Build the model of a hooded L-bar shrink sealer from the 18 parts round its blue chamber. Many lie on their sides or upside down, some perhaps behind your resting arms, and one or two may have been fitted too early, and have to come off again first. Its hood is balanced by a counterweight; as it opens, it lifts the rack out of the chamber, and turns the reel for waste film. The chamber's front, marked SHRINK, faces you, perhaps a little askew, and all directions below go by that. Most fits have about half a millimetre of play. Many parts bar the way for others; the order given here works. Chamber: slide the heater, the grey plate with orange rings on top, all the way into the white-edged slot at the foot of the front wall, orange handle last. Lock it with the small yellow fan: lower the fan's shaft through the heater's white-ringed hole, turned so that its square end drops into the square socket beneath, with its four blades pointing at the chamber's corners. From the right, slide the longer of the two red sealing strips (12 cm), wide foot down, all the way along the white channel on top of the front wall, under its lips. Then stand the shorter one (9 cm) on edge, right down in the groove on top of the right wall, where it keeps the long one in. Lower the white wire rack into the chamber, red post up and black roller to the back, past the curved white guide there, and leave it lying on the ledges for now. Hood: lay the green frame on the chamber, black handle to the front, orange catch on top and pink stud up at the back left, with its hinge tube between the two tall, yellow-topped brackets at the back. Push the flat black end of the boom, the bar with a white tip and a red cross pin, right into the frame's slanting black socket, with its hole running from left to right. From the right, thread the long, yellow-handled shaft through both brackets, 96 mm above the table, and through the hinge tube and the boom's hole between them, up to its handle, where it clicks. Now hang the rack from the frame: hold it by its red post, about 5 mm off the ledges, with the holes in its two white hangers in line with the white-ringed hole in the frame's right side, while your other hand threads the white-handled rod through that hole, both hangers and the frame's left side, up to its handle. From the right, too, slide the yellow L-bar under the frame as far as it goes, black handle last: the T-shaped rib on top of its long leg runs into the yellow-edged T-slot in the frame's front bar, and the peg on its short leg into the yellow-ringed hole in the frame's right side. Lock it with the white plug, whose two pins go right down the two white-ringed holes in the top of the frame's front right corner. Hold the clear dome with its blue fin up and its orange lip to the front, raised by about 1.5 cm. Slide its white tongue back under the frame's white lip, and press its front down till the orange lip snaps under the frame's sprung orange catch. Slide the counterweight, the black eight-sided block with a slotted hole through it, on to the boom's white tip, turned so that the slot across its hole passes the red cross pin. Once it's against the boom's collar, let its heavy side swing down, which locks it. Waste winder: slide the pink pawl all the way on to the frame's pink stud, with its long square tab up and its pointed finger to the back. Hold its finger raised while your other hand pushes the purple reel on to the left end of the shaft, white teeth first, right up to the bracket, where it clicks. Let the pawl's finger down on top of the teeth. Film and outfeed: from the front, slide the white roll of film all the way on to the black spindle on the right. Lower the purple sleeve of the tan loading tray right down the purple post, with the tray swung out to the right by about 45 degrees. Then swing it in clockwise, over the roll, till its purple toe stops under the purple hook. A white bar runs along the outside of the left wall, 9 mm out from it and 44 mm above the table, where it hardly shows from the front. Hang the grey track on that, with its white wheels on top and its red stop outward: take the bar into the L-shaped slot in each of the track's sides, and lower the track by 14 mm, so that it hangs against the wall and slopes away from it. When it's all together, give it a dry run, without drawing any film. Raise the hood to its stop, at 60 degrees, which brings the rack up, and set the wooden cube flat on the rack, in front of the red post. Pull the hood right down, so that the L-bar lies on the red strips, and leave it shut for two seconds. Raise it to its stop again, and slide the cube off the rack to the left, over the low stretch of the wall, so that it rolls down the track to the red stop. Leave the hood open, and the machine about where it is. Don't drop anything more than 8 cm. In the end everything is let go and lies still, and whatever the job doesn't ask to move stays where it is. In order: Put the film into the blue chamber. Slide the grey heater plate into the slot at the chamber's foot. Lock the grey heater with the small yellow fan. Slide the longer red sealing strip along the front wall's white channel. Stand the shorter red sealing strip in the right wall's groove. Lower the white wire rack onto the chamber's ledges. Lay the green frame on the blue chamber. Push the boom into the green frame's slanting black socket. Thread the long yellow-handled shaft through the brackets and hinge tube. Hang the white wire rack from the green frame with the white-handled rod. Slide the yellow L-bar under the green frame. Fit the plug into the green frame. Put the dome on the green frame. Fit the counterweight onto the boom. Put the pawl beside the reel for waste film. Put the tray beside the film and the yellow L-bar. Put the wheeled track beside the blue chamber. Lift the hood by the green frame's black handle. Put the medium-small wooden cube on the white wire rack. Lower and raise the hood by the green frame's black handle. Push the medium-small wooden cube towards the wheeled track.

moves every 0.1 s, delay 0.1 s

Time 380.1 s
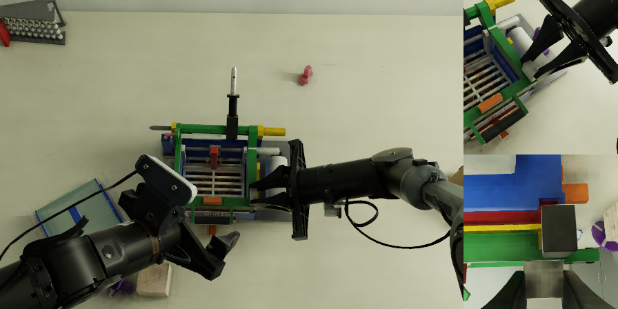C565 R517687316413550502497498400035 L499657300555569547576480439099

hold
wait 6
R506497499
R512495500
R521487499501499500500
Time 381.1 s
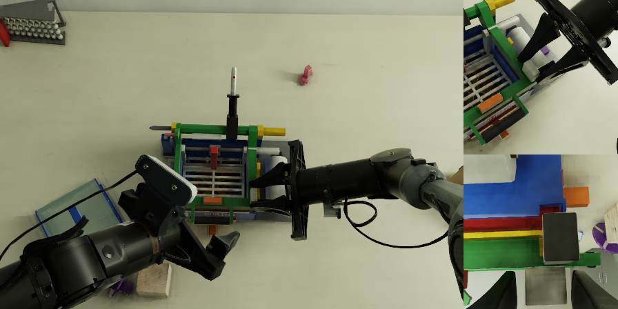C565 R518687316413550501497498400036 L499657300555569547576480439099

R528478500503498500500
R519475502508495500500
R507475503513491499500
R496476507518488499500
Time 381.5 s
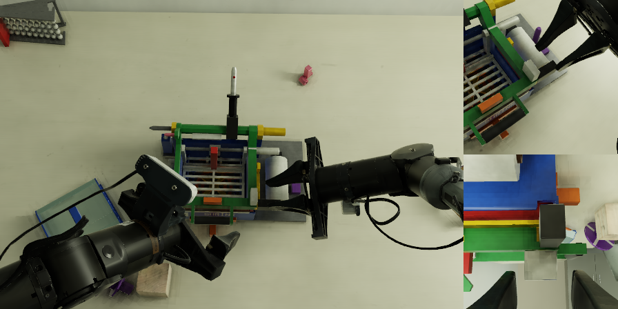C565 R524682316414551500503504400036 L499657300555569547576480439099

R490477509522487499500
R486478508524485499500
R483478507524485499500
R483478508524485499500
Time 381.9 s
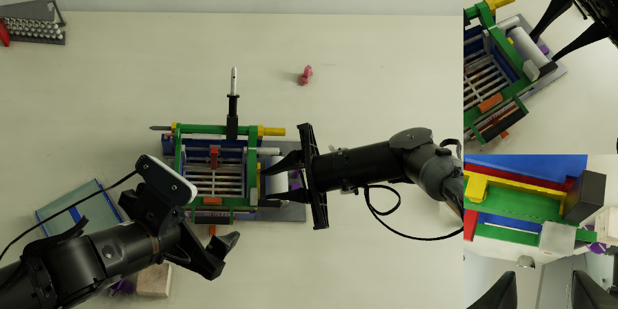C565 R520677318415552498519526405036 L499657300555569547576480439099

R483478509525486499500
R483478510525486499500
R482478511525486499500
R482479512525486500500
